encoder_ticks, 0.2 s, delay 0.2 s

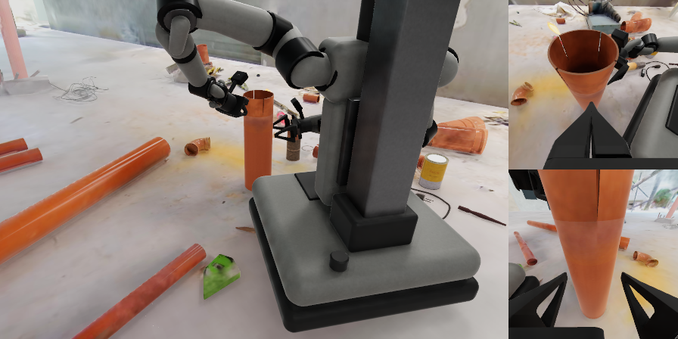R joints -1 25 -30 -101 12 -1 -54, 420 96 237, 7 99 -14, 100 -7 -1, 89. L joints -23 115 -50 -138 56 -13 -20, 352 224 342, 52 -63 -57, -78 -63 -1, 0. Camera -735 398 739, 86 -16 -49, -19 -98 -1
2033,2327,1704,897,2180,2038,1429,89,1789,3356,1475,473,2690,1895,1820,0

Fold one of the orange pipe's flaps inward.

2033,2327,1704,897,2180,2038,1429,90,1789,3356,1474,469,2695,1897,1815,0
